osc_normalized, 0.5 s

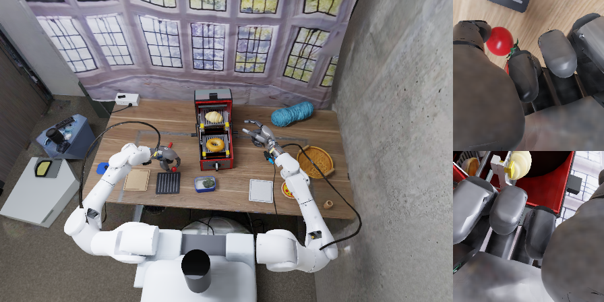R 578 -129 339, 17 98 5, -88 13 45, 71, tips -53 -125 238, -52 -211 238, -15 -137 142, 7 -135 145, 23 -142 130. L 453 226 119, -24 -5 -97, 90 -38 -20, 25, tips -35 148 229, -37 187 232, -12 139 145, 10 140 147, 28 145 133. Camera -161 -49 1350, 52 0 -86, 4 -100 2

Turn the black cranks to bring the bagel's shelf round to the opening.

[0.207, -0.019, -0.349, 0.195, 0.289, -0.074, -0.36, 0.007, -0.016, 0.001, 0.008, 0.021, 0.002, 0.000, 0.000, 0.000, 0.000, 0.000, 0.000, 0.000, 0.000, 0.000, -0.109, -0.360, -0.035, 0.003, 0.045, -0.208, 1.00, 0.000, 0.000, 0.000, 0.000, 0.000, 0.000, 0.000, 0.000, 0.000, 0.000, 0.000, 0.000, 0.000, 0.000, 0.000]
